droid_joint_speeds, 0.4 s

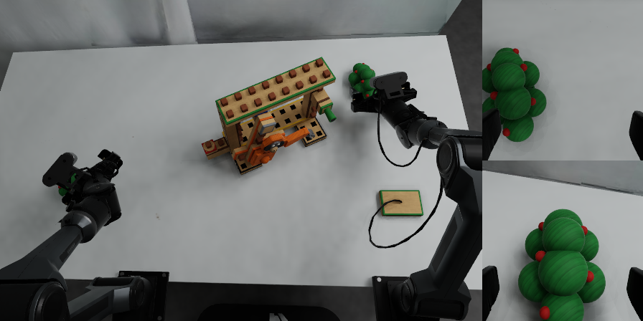R joints -4 126 -62 -28 -31 13, 531 -283 53, 84 20 -50, 23 -97 0, 99. L joints 2 78 -23 -94 -31 53, 269 428 108, 53 50 -68, 78 -61 16, 99. Camera -2 -2 869, 37 8 -93, 2 -100 -8

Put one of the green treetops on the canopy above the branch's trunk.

[0.00, 0.00, 0.00, -0.01, 0.00, 0.00, 0.00, 0.05, 0.39, -0.14, -0.10, -0.24, -0.15, 0.00]
